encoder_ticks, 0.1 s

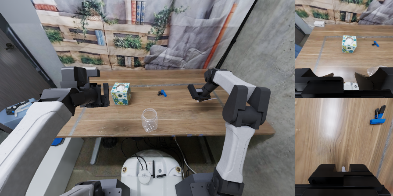R joints -12 128 112 -66 -13 -110, 474 -352 70, 18 20 -96, 97 13 21, 8. L joints 0 73 72 -40 0 0, 343 249 230, 75 -1 -66, -1 -100 0, 74. Camera -16 33 627, 69 -2 -72, -5 -100 -1
1911,3509,3323,1299,1895,802,8,2048,2877,2863,1592,2053,2051,74

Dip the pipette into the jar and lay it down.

1913,3514,3330,1297,1896,800,2,2048,2877,2863,1592,2053,2051,74
